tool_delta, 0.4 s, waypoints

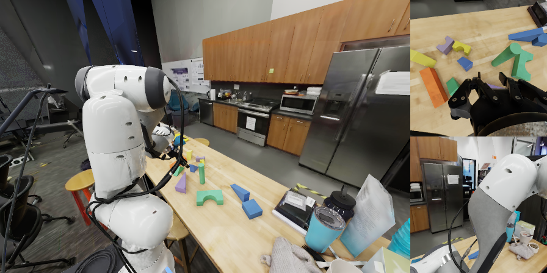R -151 561 736, 53 84 9, 35 -12 -93, 56. Camera 688, -2 44 90, 100 5 0

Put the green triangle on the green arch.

R469427490523465449499
